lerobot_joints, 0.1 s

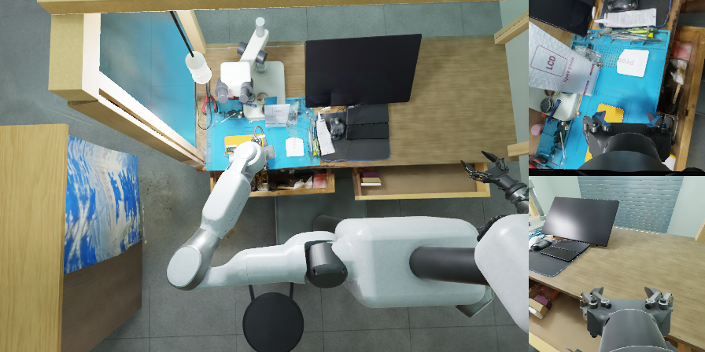R joints 83 -74 -86 117 3 -29 -79, 295 -449 98, 75 31 -58, 38 -92 1, 89. L joints 101 -8 -54 -120 -8 33 54, 348 352 57, 25 -18 -95, -95 -25 -20, 89. Camera 144 357 1164, 10 0 -100, -3 -100 0
{"right_j1.pos": 83.5, "right_j2.pos": -74.4, "right_j3.pos": -85.5, "right_j4.pos": 116.8, "right_j5.pos": 3.3, "right_j6.pos": -29.3, "right_j7.pos": -79.3, "right_grip.pos": 100, "left_j1.pos": 100.9, "left_j2.pos": -7.7, "left_j3.pos": -53.6, "left_j4.pos": -119.8, "left_j5.pos": -7.5, "left_j6.pos": 33.4, "left_j7.pos": 54.3, "left_grip.pos": 100}

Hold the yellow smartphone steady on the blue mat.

{"right_j1.pos": 83.5, "right_j2.pos": -74.4, "right_j3.pos": -85.5, "right_j4.pos": 116.8, "right_j5.pos": 3.3, "right_j6.pos": -29.3, "right_j7.pos": -79.3, "right_grip.pos": 100, "left_j1.pos": 103.9, "left_j2.pos": 2.7, "left_j3.pos": -56.1, "left_j4.pos": -116.2, "left_j5.pos": -4.0, "left_j6.pos": 32.9, "left_j7.pos": 59.3, "left_grip.pos": 100}
